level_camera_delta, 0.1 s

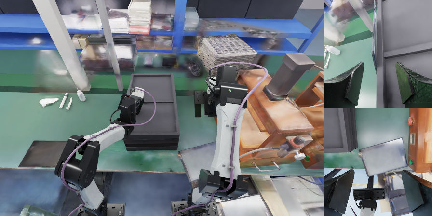R 202 529 426, 2 83 56, 100 -2 0, 87. L -173 658 615, -10 17 98, 91 41 2, 60. Camera 865, 1 75 66, 100 -1 0

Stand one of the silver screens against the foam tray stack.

R500500500 L498498491497499499501
